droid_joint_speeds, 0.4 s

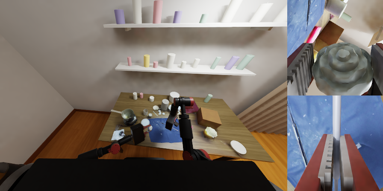R joints 129 -112 -84 -80 -30 119 117, 417 -212 134, -4 -9 -100, -85 53 -1, 4. L joints -89 -81 155 -86 -58 -6 -65, 414 -42 105, 49 -86 -16, 50 13 86, 39. Torso joints 617. Base. Camera 106 -2 784, 73 2 -69, 1 -100 -1

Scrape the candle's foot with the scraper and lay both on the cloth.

[0.07, 0.00, -0.05, 0.07, 0.00, 0.05, -0.11, 1.00, -0.39, 0.05, 0.45, 0.40, 0.46, -0.42, -1.58, 1.00, 0.000, 0.000, 0.000, 0.000]
